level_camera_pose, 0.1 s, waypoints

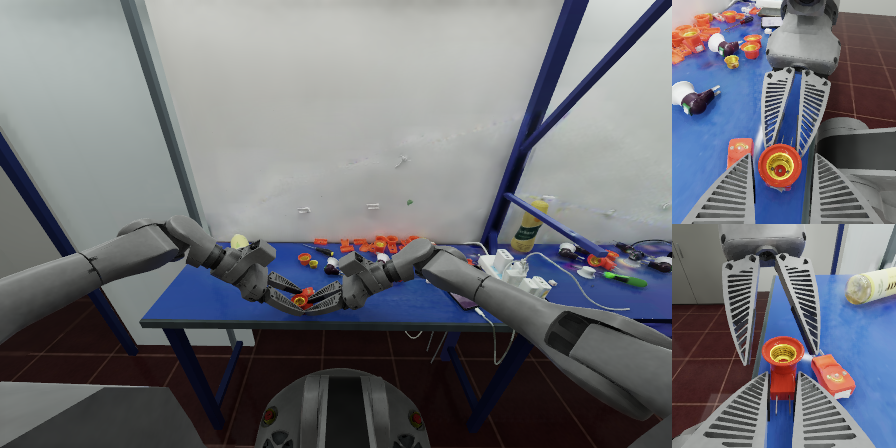R -67 548 489, -85 53 1, 1 0 100, 28. L -100 524 485, 69 71 14, 20 0 -98, 65. Base. Camera 569, 1 50 87, 100 -1 0
R483637372415553501501500600028 L475631371569571514520500402065 B500500500

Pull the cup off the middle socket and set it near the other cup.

R483637372415553501502501600000 L475631372570570514520500402066 B499500499
